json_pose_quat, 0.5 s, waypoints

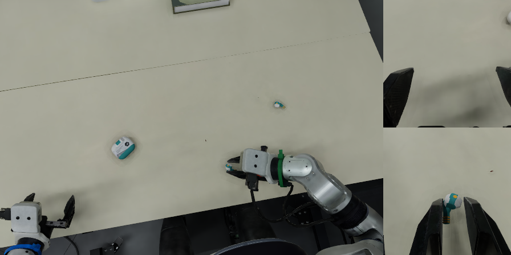R 213 -57 42, 27 75 -60, 94 -34 -1, 18. L 228 355 68, 80 -18 -58, -27 -96 -7, 81. Camera 132 39 763, 26 -3 -96, -21 -98 -2
{"right": {"position": [0.213, -0.057, 0.042], "rotation": [0.258, -0.734, -0.511, -0.365], "gripper": 0.018}, "left": {"position": [0.228, 0.355, 0.068], "rotation": [0.029, 0.878, -0.136, 0.457], "gripper": 0.081}}

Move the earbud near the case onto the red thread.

{"right": {"position": [0.258, -0.114, 0.050], "rotation": [0.256, -0.736, -0.509, -0.365], "gripper": 0.000}}
